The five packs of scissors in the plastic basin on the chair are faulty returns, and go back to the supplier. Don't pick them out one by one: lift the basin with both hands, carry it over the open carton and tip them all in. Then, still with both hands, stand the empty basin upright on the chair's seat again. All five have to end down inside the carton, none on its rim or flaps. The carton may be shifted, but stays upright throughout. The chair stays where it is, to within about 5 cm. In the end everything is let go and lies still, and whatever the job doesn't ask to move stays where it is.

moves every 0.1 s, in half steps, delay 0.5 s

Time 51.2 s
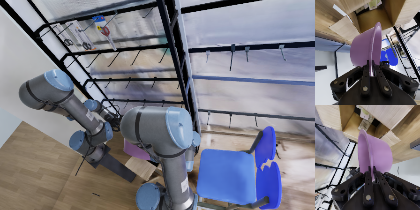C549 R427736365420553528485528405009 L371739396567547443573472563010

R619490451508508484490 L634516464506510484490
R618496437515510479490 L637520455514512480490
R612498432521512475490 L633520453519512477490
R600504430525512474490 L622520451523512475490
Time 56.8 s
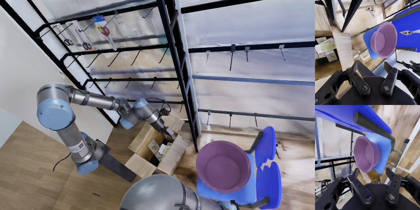C549 R523743276500567574504574433087 L454735369539586467566449445087

hold
hold
hold
hold
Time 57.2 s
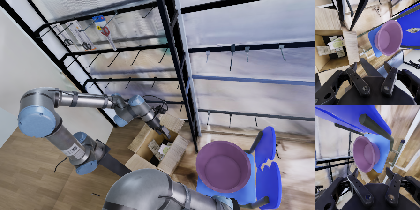C549 R523739276500571571503571429087 L449728369532591472570458443087

hold
hold
hold
hold
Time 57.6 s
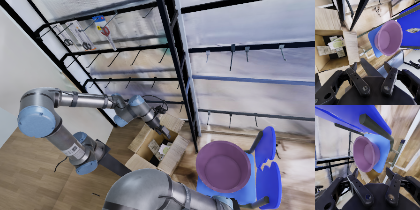C549 R523739276500571571504571429087 L449728369532591472570458443087

hold
hold
hold
hold
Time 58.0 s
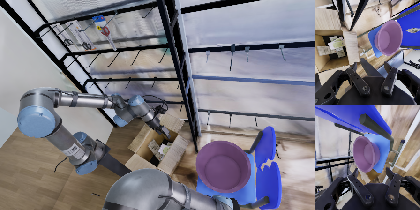C549 R523739276500571571504571429087 L449728369532591472570458442087

done
